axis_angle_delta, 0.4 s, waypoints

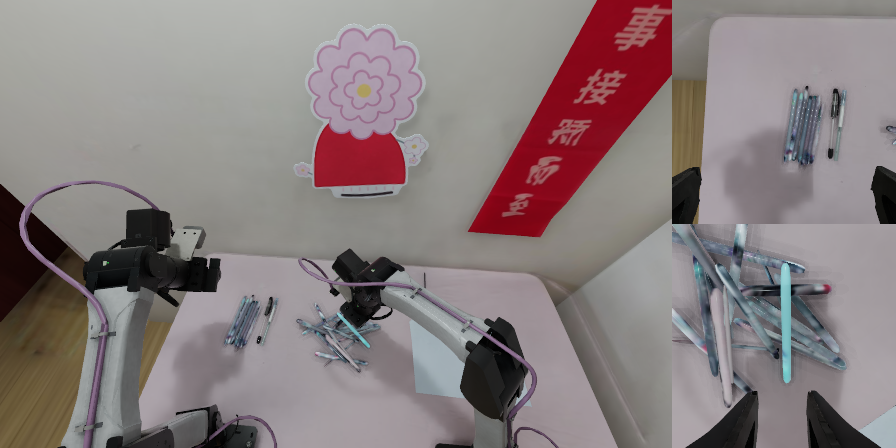R 289 -11 134, 9 9 -99, 74 -67 0, 25. L 276 361 312, 48 3 -88, 4 -100 -1, 90. Camera -45 42 896, 65 3 -76, 7 -100 3

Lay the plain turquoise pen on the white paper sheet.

right position: 1.4 1.2 -8.2; rotation: -0.70 0.71 0.11 8.2; gripper: 2.4
